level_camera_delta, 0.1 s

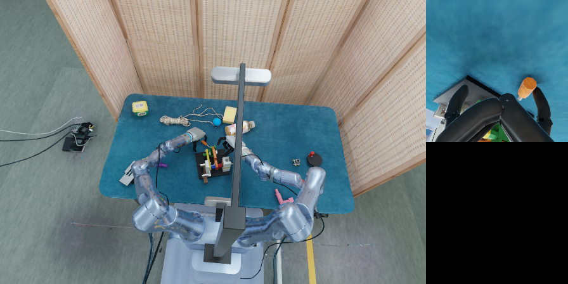R 59 1156 574, -90 40 -19, -20 1 98, 55, tips -36 93 120, -52 135 137, -52 87 95, -55 85 65, -70 83 53. L -56 1271 654, 34 84 -42, 59 16 79, 86, tips 29 83 135, 43 153 140, 38 76 82, 48 74 63, 62 70 51. Camera 1297, 2 88 47, 100 -2 0

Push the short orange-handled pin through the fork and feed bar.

R500500500500500500506t500500500i500500500 L495499498500500500505t500500500i500500500l500500500
